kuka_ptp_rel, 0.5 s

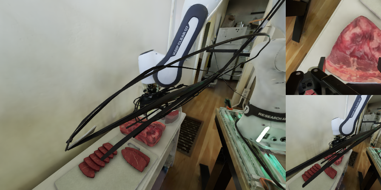R joints 23 20 -15 -139 4 149 74, 443 46 151, -15 -8 -99, 91 37 -17, 88. Camera 322 562 523, 33 -85 -41, -93 -36 1

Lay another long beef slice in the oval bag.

PTP_REL {A1 6.46, A2 11.06, A3 7.46, A4 16.37, A5 -8.16, A6 -5.97, A7 -10.11}
